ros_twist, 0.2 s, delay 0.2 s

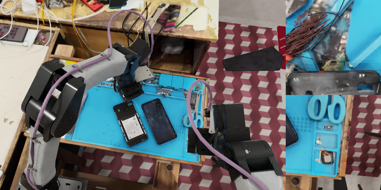R 211 -204 150, 33 4 -94, 10 -100 0, 89. L 382 73 24, 5 2 -100, -78 -63 -6, 74. Camera 53 -37 798, 37 6 -93, 16 -99 0

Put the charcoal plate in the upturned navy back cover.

right_twist: {linear: {x: 0.000, y: 0.000, z: 0.000}, angular: {x: 0.00, y: 0.00, z: 0.00}}
right_gripper: {position: 0.089}
left_twist: {linear: {x: -0.093, y: -0.102, z: 0.048}, angular: {x: 0.00, y: 0.03, z: -0.09}}
left_gripper: {position: 0.055}
